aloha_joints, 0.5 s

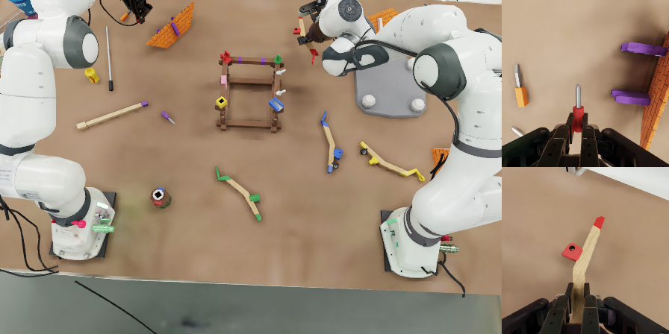R joints 12 41 13 -103 -32 169 21, 681 -185 77, 42 21 -88, 49 -87 3, 17. L joints -4 57 -5 -59 8 109 19, 742 454 73, -12 6 -99, -47 -88 1, 13. Camera -262 -6 1205, 35 0 -94, 5 -100 2
[-0.068, 0.993, -0.086, -1.031, 0.137, 1.902, 0.331, 0.15, 0.204, 0.708, 0.232, -1.798, -0.562, 2.950, 0.364, 0.19]

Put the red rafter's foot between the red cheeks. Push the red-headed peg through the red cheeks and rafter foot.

[-0.068, 0.964, -0.091, -1.069, 0.128, 1.910, 0.330, 0.00, 0.219, 0.687, 0.224, -1.807, -0.570, 2.940, 0.363, 0.00]
